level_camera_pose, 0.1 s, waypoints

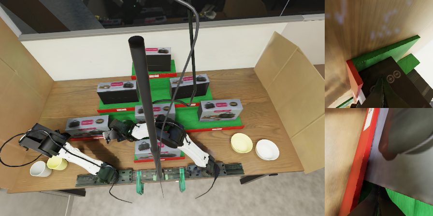R -320 941 441, -62 69 38, -21 -61 76, 0. L -582 925 417, 41 65 63, -33 -54 77, 0. Camera 972, -2 84 54, 100 3 0
R420735360438569538479439576000 L354731354541565563467446577000

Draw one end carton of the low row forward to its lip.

R417729356431564534478438575000 L357731352544566561466449579000
